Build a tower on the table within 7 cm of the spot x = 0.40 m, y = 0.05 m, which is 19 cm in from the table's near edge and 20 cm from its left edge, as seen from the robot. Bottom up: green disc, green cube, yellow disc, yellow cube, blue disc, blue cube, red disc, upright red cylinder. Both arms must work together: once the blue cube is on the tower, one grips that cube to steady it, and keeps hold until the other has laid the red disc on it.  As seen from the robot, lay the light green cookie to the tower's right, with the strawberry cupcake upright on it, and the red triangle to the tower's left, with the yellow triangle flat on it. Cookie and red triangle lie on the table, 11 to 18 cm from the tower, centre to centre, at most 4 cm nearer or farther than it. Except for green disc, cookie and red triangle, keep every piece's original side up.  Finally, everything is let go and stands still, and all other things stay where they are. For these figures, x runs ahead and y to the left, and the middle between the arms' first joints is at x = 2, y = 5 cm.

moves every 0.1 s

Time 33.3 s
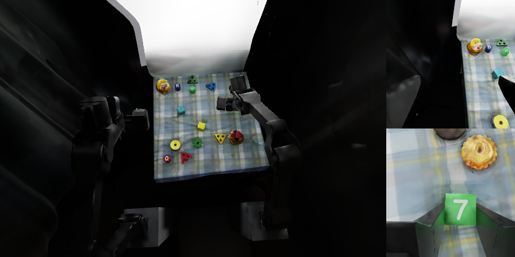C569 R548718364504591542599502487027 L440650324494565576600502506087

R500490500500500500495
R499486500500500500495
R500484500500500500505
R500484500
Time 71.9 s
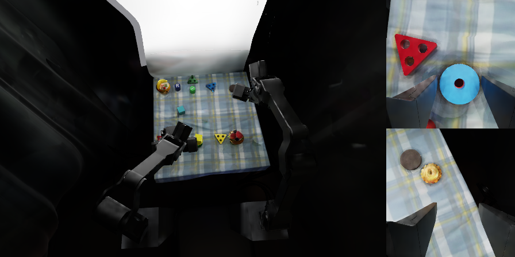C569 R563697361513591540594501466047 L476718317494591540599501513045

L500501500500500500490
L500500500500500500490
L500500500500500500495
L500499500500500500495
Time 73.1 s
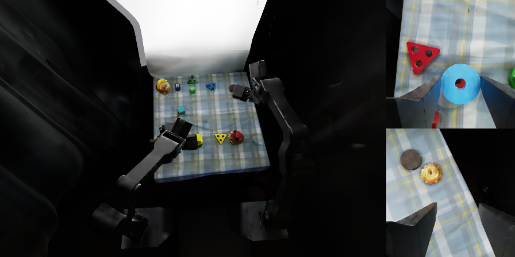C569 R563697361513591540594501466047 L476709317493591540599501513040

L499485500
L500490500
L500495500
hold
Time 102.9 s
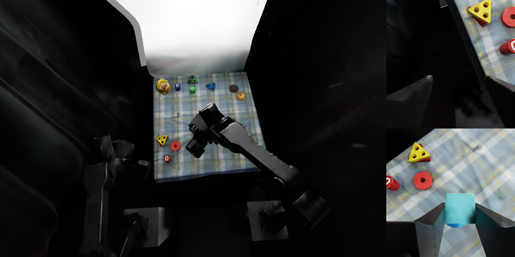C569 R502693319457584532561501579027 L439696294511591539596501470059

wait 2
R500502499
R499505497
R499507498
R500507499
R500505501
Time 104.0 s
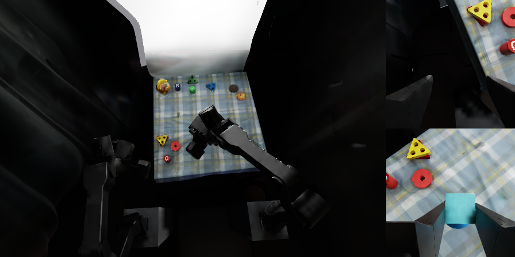C569 R502696319456584532561501579027 L439696294511591539596501470059

R500504499
R501503499500501500525
R501503499500500500525
R501503499499500500516
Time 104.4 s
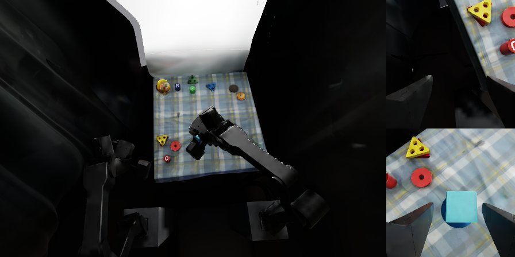C569 R502697319456584532561501579054 L439696294511591539596501470059

hold
R500500500505500506500
R500499500510500511500
R500499499512500514500
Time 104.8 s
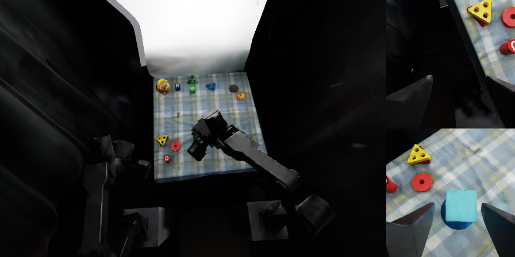C569 R502697319448577538561501579053 L439696294511591539596501470059

R501499499512500514500
R501499499512500514500
R501499498512499514500
R502500499512500515500
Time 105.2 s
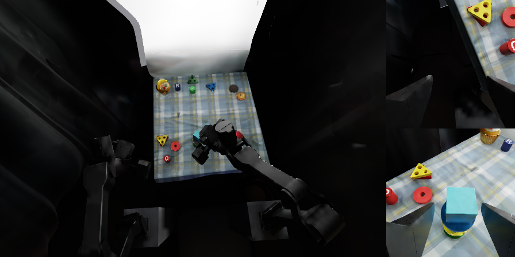C569 R502697319435557549561501580053 L439696294511591539596501470059

R501500498512500515500
R501499498512500514500
R501500498511499514500
R501500498511499514500
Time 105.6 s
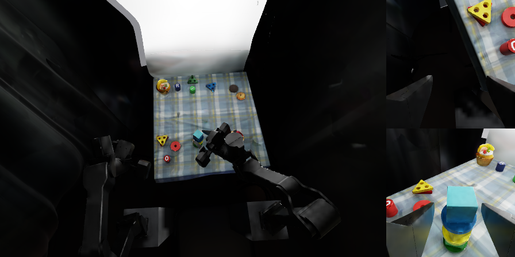C569 R503697318425534556560501580053 L439696294511591539596501470059

R502500498511499514500
R501499498507500508500
R501501498502500503500
hold
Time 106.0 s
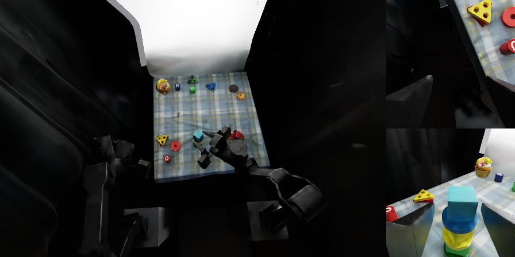C569 R503697318422522558560502580053 L439696294511591539596501470059

hold
hold
hold
R500501501500500500495
R499501502500500500495
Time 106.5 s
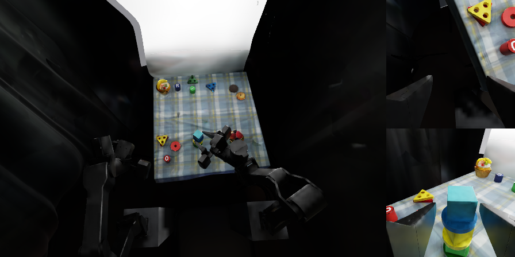C569 R503697318422522558560502580047 L439696294511591539596501470059

R499501502500500500490
R500500501500500500492
R500500501500500500490
R500499501500500500490
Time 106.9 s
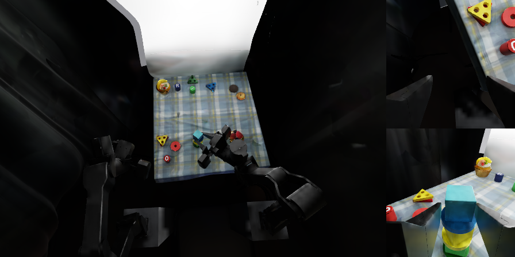C569 R503697318422522558560502580033 L439696294511591539596501470059

R500499500500500500490
R500500500500500500490
R500500500500500500495
R500499500501500500495
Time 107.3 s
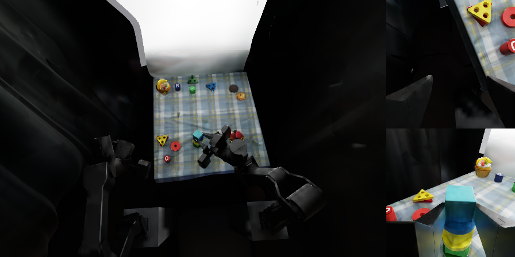C569 R503697318422522558560502580027 L439696294511591539596501470059

R500500500500500500495
R500501500500500500505
hold
hold
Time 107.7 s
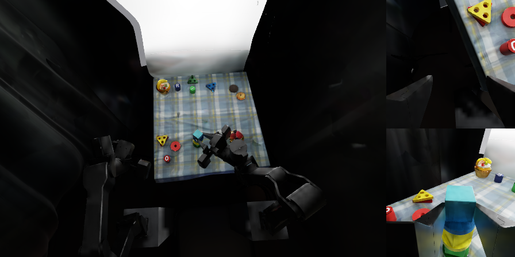C569 R503697318422522558560502580027 L439696294511591539596501470059

hold
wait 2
L502500501500502501500
L505500505499507501500
L510500510499515502500
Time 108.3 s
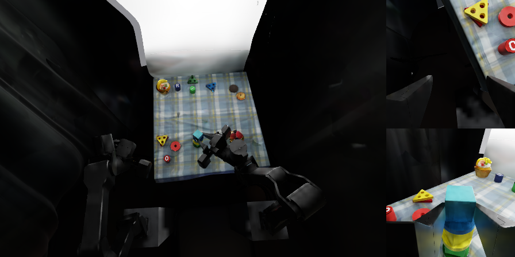C569 R503697318422522558560502580027 L440696296513592538593502464059

L516501514498522502500
L522503517497527503500
L527505520498532503500
L531508521499536502500
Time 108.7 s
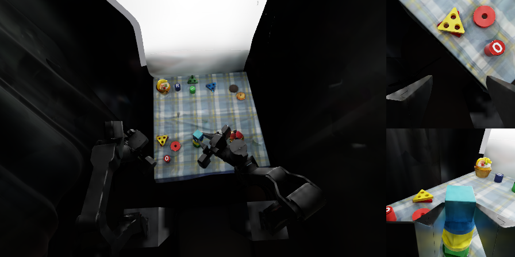C569 R503697318422522558560502580027 L449698303523593528572503430059

L534511521498538501500
L537513520499538500500
L539516518500538500500
L538518515500537499500
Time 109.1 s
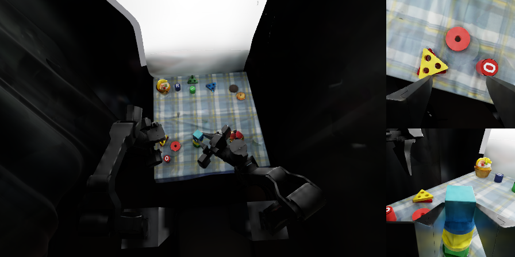C569 R503697318422522558560502580027 L464703311535593511527501404059

L537519512500534498500
L533519508500529498500
L528517506501524498500
L521513504501518498500
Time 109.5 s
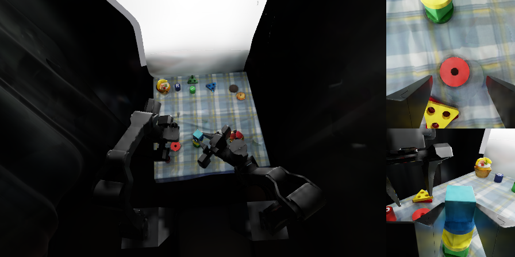C569 R503697318422522558560502580027 L476711314539592497488502401059

L512508502500511498500
L504503501500504499500
hold
hold
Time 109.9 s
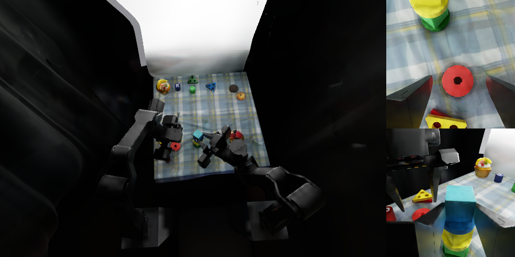C569 R503697318422522558560502580027 L478712315540591494482502402059

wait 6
L500506499
L500512500
L501515500
L501510501
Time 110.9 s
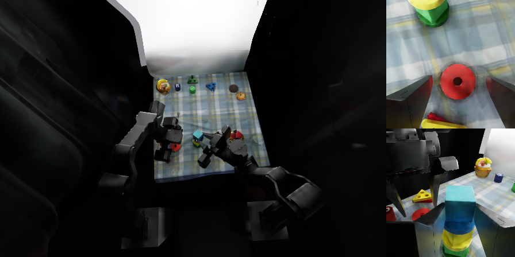C569 R503697318422522558560502580027 L478716315540591494482502402059

L501507500
L500505500
L500507500
L500506500
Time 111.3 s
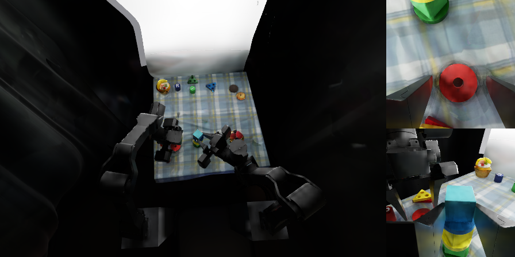C569 R503697318422522558560502580027 L478719315540591494482502402059

L500504500500500500495
L500502501500500500495
L501501501500500500490
L501500501500500500490
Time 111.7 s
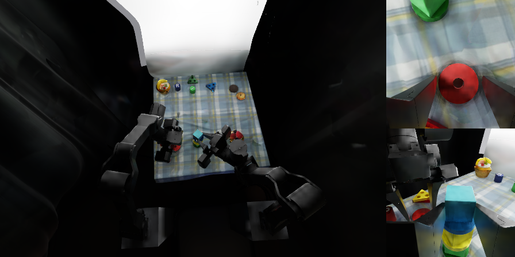C569 R503697318422522558560502580027 L478720315540591494482502402046

L501500500500500500490
L500500501500500500490
L500500500500500500495
L500500500500500500490
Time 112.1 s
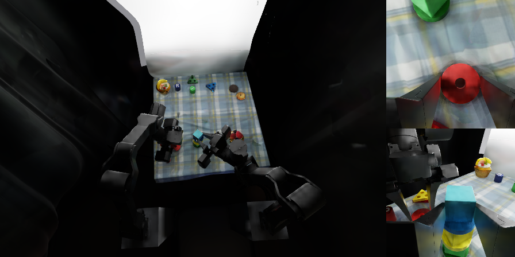C569 R503697318422522558560502580027 L479719315540591494482502402041

L500500499500500500495
L500500499500500500495
L500498500500500500495
L500495500500500500505
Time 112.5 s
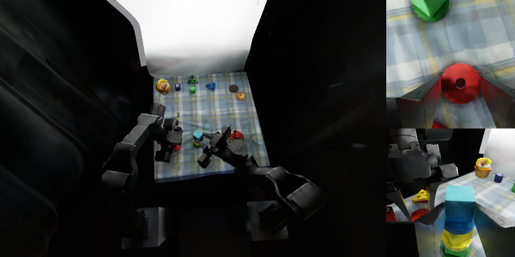C569 R503697318422522558560502580027 L478719315540591494482502402040

L500489500
L500486500
L500485500
L500485499
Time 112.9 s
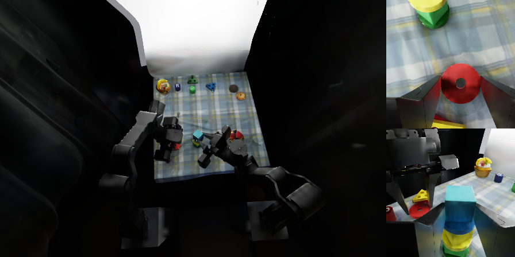C569 R503697318422522558560502580027 L479714315540591494482502402040

L500484500
L500484500
L500485500
L500488500
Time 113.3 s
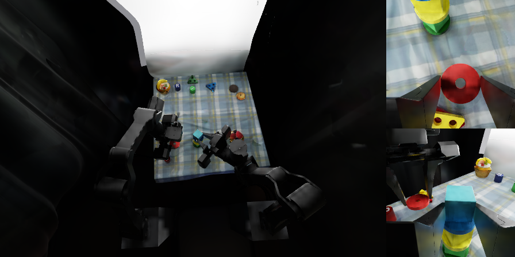C569 R503697318422522558560502580027 L479708315540591494482502402040

L500488500
L500486499
L500484500
L500485500
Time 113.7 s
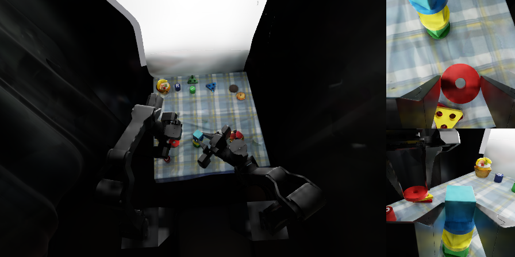C569 R503697318422522558560502580027 L479703315540591494482502402040

L500485500
L500485500
L500484500
L500488500
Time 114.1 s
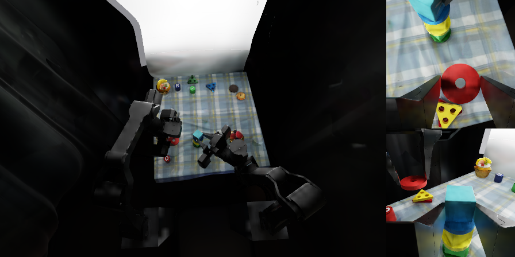C569 R503697318422522558560502580027 L479697315540591494482502402040

L500494500
hold
hold
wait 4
L507496502
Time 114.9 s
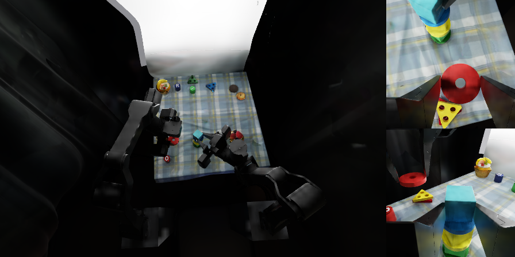C569 R503697318422522558560502580027 L479696315540591494482502402040

L525486507
L545474509
L558468506500499499500
L556470501
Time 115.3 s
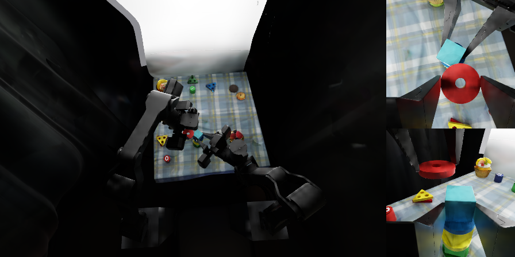C569 R503697318422522558560502580027 L497686319540591495483502402040

L539480498
L516492499
L502499500
hold
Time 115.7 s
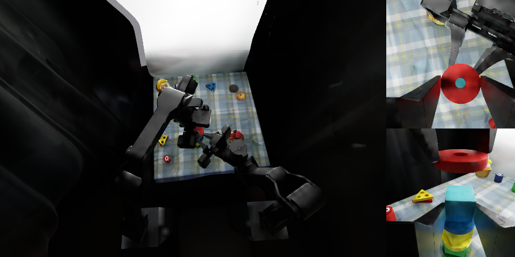C569 R503697318422522558560502580027 L504683319540591495483502401040

hold
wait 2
L500505501
L500510501
L500512500
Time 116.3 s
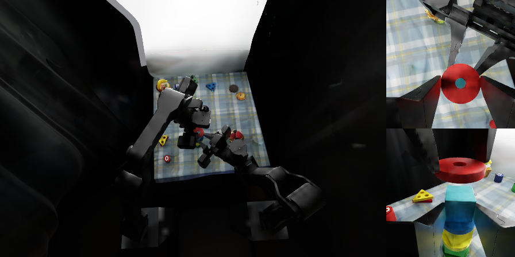C569 R503697318422522558560502580027 L503685319540591495483502401040

L500511500
L500506500
L500505500
L500507500
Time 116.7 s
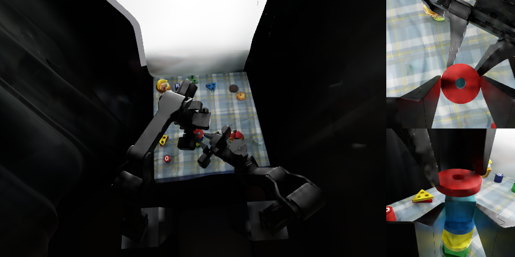C569 R503697318422522558560502580027 L503688319540591495483502401040

L500505500
L500504500
L500504500
L500504500
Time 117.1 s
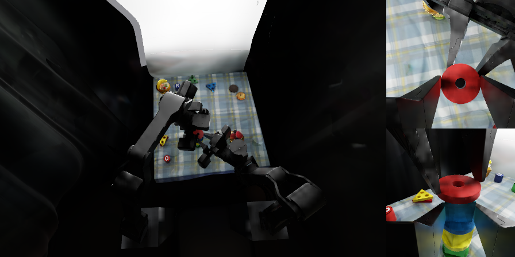C569 R503697318422522558560502580027 L503690319540591495483502401040

L500503500
L500502500499499500516
L500501500499500500516
L500500500500500500510
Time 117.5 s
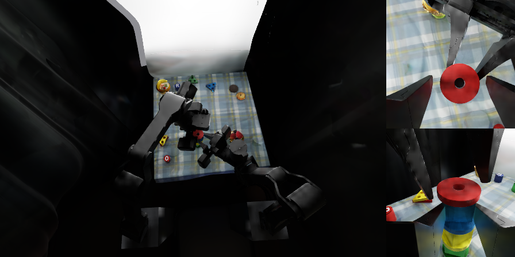C569 R503697318422522558560502580027 L503690319540591495483502401057

hold
L501495499
L500491500
L500488500
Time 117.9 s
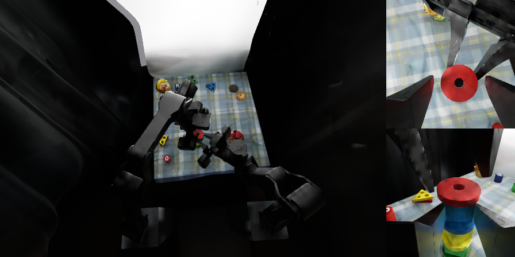C569 R503697318422522558560502580027 L504688319540591495483502401056

L500487499
L500492499
hold
hold
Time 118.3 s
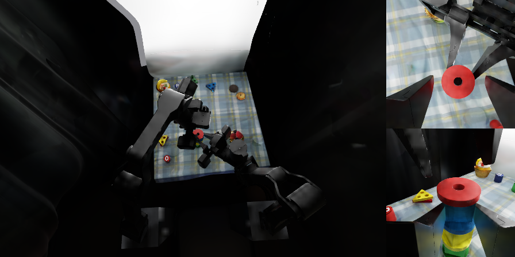C569 R503697318422522558560502580027 L503685319540591495483502401056

hold
hold
R500500500500500500523
R500500500500500500523
R500500500500500500514
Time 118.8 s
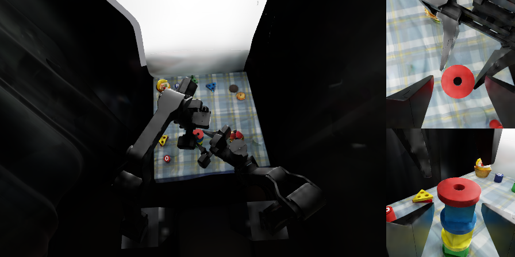C569 R503697318422522558560502580052 L503685318540591495483502401056

hold
hold
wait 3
R503500497
R507500494
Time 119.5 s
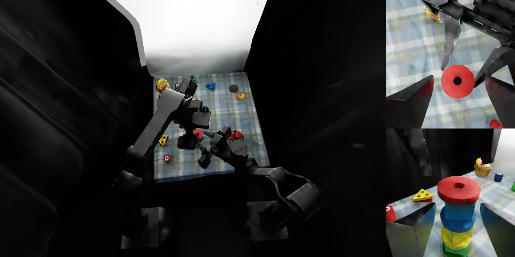C569 R503697318422522558560502580050 L503686318540591495483502401056

R508500493
R507500494
R507500494
R506500494
